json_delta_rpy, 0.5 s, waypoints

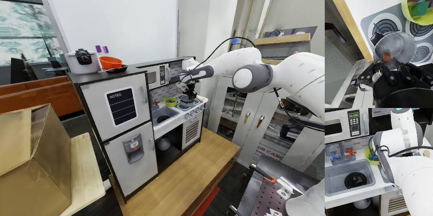R 745 -329 47, -2 -20 -98, 94 -34 5, 40. Camera 204 456 479, 67 -56 -48, -66 -75 -5

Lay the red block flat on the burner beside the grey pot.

{"arm": {"position": {"x": 3.5, "y": -0.4, "z": -15.3}, "rotation": {"roll": -0.1, "pitch": -1.0, "yaw": 0.1}, "grip": 0.44}}
